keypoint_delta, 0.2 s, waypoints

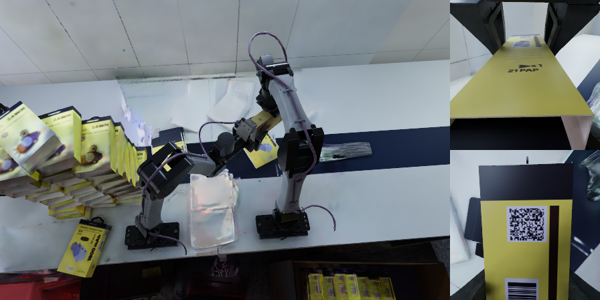R 180 736 549, 22 96 17, 65 -2 -76, 44. L 122 766 495, 74 2 67, 67 -4 -74, 71. Camera 968, -1 89 46, 100 1 0

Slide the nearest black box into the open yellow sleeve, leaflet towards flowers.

R500500500506499492493500508 L503500504504497496498499503
